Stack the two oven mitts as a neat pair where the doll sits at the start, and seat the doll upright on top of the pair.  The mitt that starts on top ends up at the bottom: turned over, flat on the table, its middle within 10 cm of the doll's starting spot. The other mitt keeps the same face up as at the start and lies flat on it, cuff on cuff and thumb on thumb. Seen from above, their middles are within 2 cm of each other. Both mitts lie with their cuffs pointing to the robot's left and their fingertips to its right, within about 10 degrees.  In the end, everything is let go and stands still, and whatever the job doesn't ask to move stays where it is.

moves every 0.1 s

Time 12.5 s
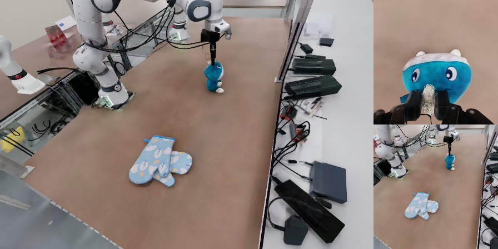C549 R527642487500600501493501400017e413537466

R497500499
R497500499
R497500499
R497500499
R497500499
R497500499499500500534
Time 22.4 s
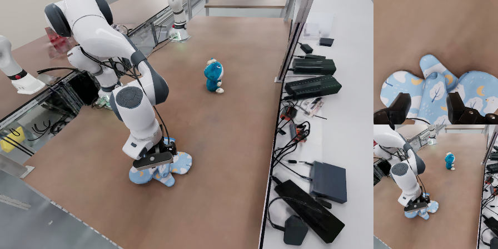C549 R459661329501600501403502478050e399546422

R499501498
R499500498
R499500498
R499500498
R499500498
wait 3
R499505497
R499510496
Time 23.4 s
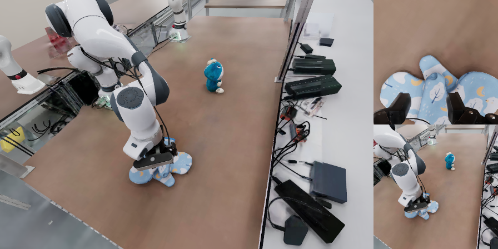C549 R459662328501600501402501478050e400547422

R499523492
R499534487
R500542484499501500500
R502546481
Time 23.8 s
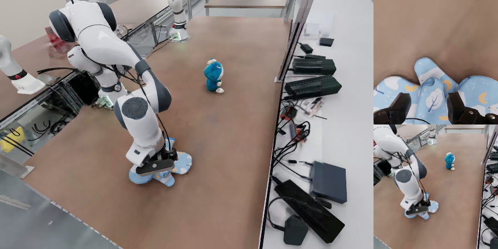C549 R458670327499600502402499478050e402551419

R503540483
R504533487
R504523491
R504516495499500497500
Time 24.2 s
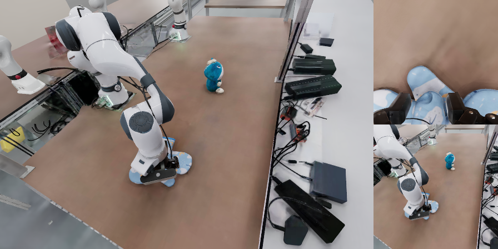C549 R458681325497600502402498478050e404557416

R503509501499501497500
R503505505499501497500
R502502508499501497500
R502501511499500497500
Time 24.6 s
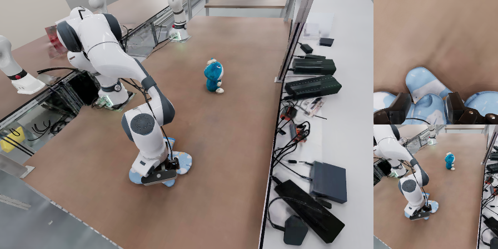C549 R458683325497600502402498478050e405558415

R501501511499500497500
R501499510499500497500
R500497508499501497500
R500496507499501497500
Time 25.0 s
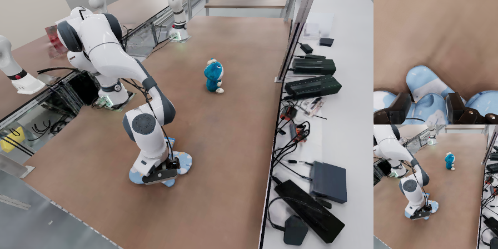C549 R458684326497600501402498478050e405558416

R500496507499501497500
R500496507499501497500
R500496507499500497500
R500495507500500497500
R500495507500500497500
R500495507500500497500
R500495507500500497500
R500495507500500497500
R500496507500500497500
R499497507
R499499505
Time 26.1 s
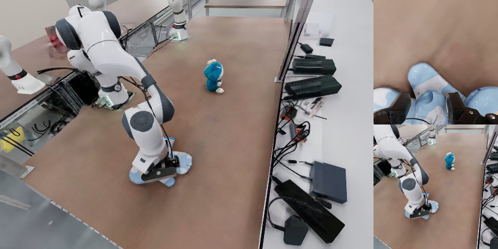C549 R458682327499600501402499479050e404556417

R499500503
R499501502
R500502501
R500502501
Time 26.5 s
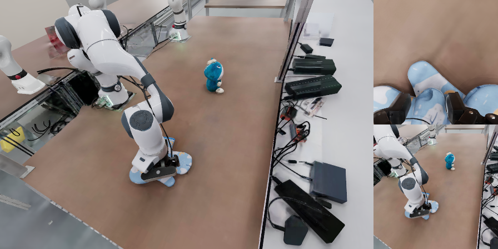C549 R458682327499600501402499479050e404555417

hold
hold
R500501500500500499460
R500501500500500499460
R500501500500500499460
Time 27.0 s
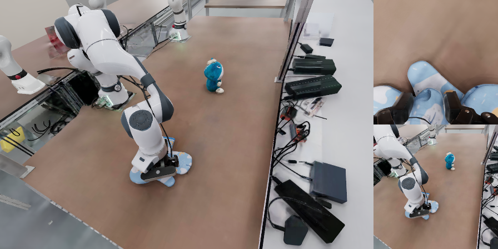C549 R458682327499600501402499479044e404555417

R500502500500499499460
R500502501500499499460
R500502501500499499460
R500502501
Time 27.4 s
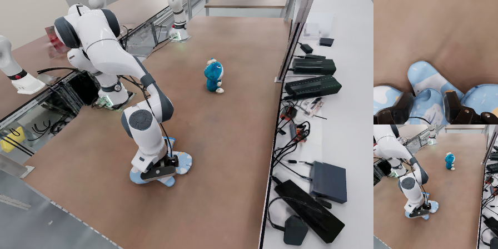C549 R458682327499600500402499479043e404555417

R500503501
R500503501
R500503500
R500503500
R500503501
R500503500
R500503501
R500503500
R500503500
R500503500
R500503501
R500503501
R500503500
R500503501
R500503501
R500503500
R500497500
R500490500
R501475504
R501461507
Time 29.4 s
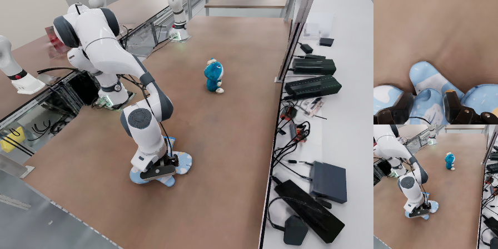C549 R459680327501600499402500479043e403553418

R503453530499498499490
R504451552498497500490
R505453576496495500490
R505455589494495500490
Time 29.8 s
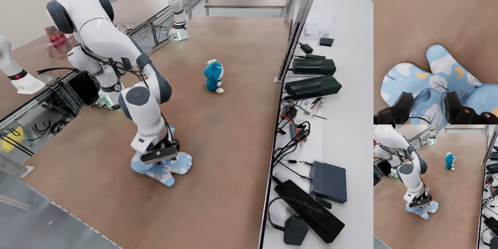C549 R463667339503600498403503475043e399542428

R503457595492496500490
R499458595491496500490
R498458593491496499490
R497457591491496499490
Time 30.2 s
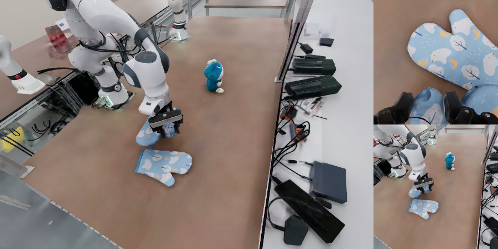C549 R467656367505599491405502469043e391528445

R500457588490496498490
R503458586489496497490
R509460584488495496490
R512461583487494496490
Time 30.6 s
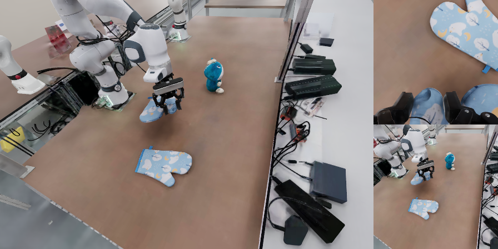C549 R470646394508598482407501463043e377520461

R517464581485493495490
R522465578483492494490
R527468576482491493490
R531469574481490493490
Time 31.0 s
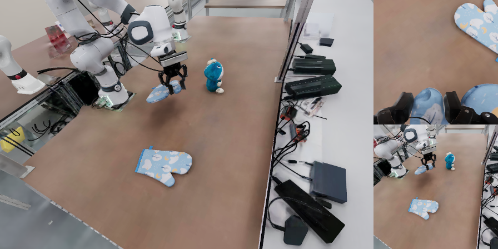C549 R477638420515594469412498453043e367518471

R536471573479489492490
R541473572478488492490
R545474571477487491490
R548475570476487491490
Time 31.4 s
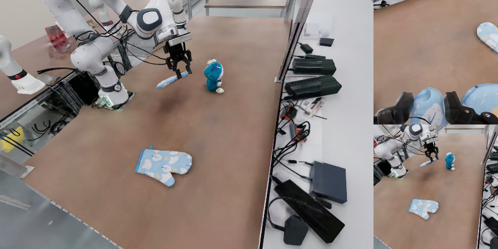C549 R487633445528584453420493440043e365519478

R552474569475487491490
R558475570475487490490
R561479573475486490490
R563483576476485489490
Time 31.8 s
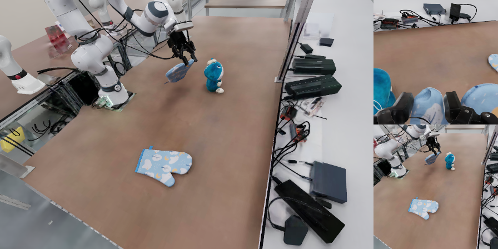C549 R497627467544566438431481430043e371519480

R564489578475483489490
R564494580475483488490
R563499581474482488490
R562503582474482488460
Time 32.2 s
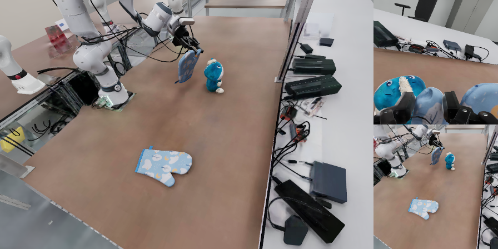C549 R510625490563541434444465425039e389524480

R558508576480486490461
R553513570485490492461
R544513550492496494461
R537510534497500496490
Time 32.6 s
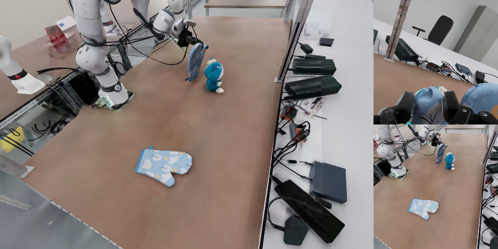C549 R519629510574527438452456424039e407533483

R529504517499502497490
R524498507499502497490
R520494502498501497490
R517492501498501497490
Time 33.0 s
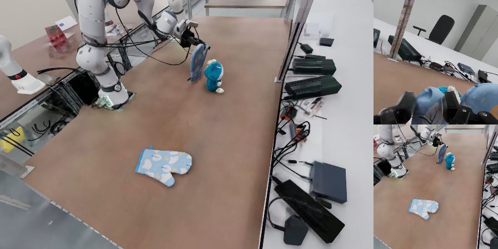C549 R522631513573527438451457424038e412536484

R515492501498501497490
R515492502498501497463
R515492502498501497463
R515492502498501497463
R515492502498501497490
R515493501498501497490
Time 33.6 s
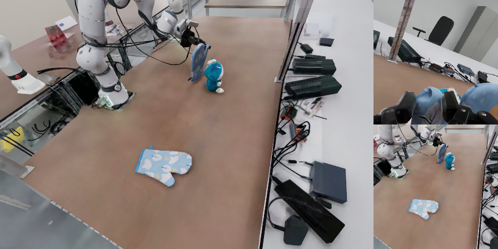C549 R523630513574526438451457424037e412537484

R513495501
R509498501
R506499501
R504499501
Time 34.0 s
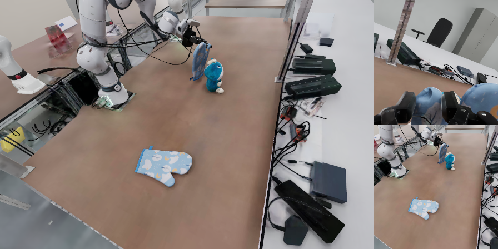C549 R525630513574525437450458425037e413538485

R503499501
R502499500
hold
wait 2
R504503497
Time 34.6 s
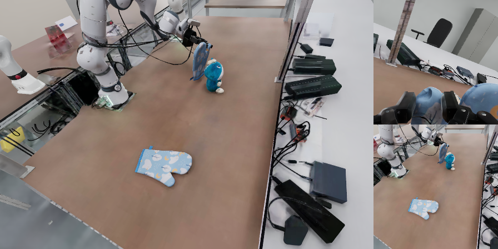C549 R525630513574524437450457425037e414538485

R507507495
R511514491
R514519488
R515522488
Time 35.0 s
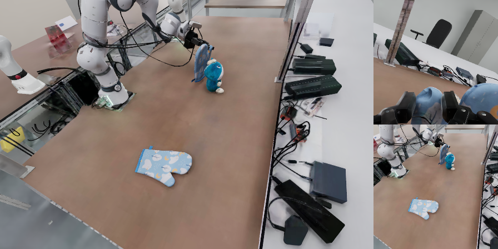C549 R528632510573523436449456426037e416540485

R515523490
R512519494
R509516497503500500490
R505510500504499500490
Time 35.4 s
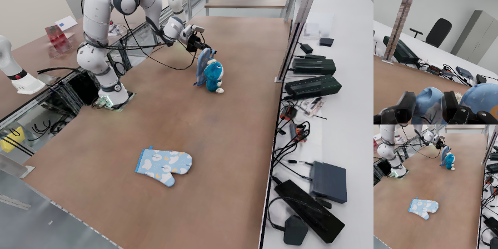C549 R531637507573523435449454427037e419543484

R503506502504499500490
R502504503504499499490
R502503502504499499490
R501504502504499499490
R501504502504499500490
R501504502504499500490
R501504502504499500490
R501504502503499500490
R501504502503499500490
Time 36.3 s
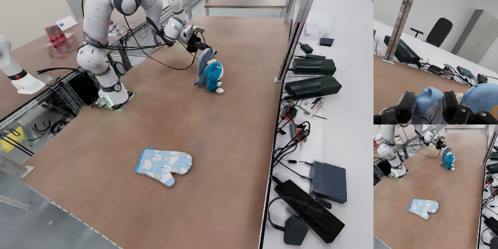C549 R532637508573523436450455426037e420543484

R500504501503500499490
R500503501503500499490
R500503500503500499490
R500503500503500499490
R500503500503500499490
R500503500503500499490
R500503500503500499490
R500503500
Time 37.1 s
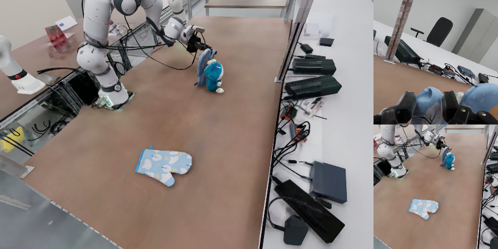C549 R532638508573524436450456426037e420543484

R500502500
hold
hold
hold
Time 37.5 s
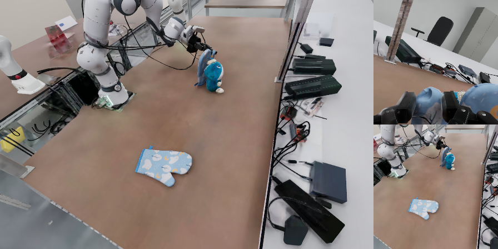C549 R532638508573524437449457425037e420544484

R499500499500500500514
R499500499500500501514
R499500499500500501514
R499500499500500501510
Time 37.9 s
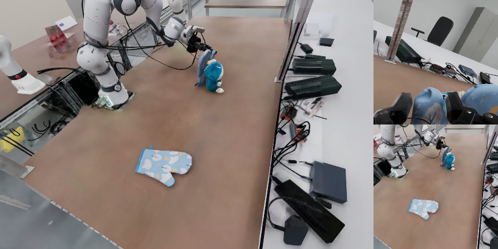C549 R532638508573524437449457425049e420544484

hold
hold
hold
hold
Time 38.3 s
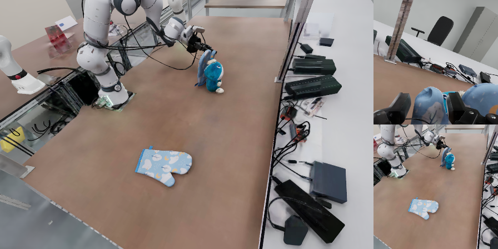C549 R532638508573525437450457425051e420543484

hold
hold
hold
hold
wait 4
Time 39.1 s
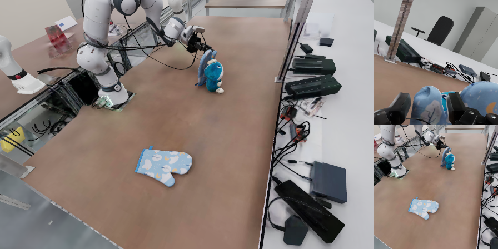C549 R532638508573525437450457425051e420543484

hold
hold
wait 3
R500495502
R501490504
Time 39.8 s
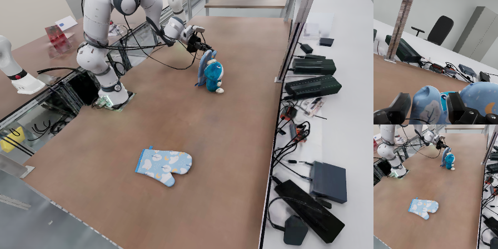C549 R532638508573525437450457425051e419543484

R493485512
R485482520501501499500
R481480516507509499500
R480478509512517499500
